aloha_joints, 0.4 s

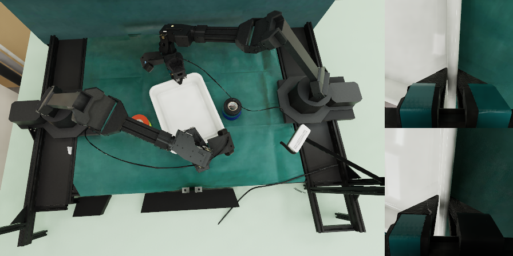R joints -19 49 -33 17 88 -40, 113 26 38, -35 -11 -93, 88 28 -37, 9. L joints -25 51 -38 16 93 -44, -163 -13 31, 36 13 -93, -88 -28 -38, 7. Camera -315 -11 807, 28 -1 -96, -6 -100 -1
[-0.439, 0.896, -0.666, 0.281, 1.619, -0.770, 0.10, -0.340, 0.847, -0.574, 0.300, 1.538, -0.700, 0.13]

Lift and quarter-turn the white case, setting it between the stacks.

[-0.442, 0.893, -0.663, 0.281, 1.609, -0.773, 0.00, -0.335, 0.848, -0.569, 0.308, 1.533, -0.702, 0.00]
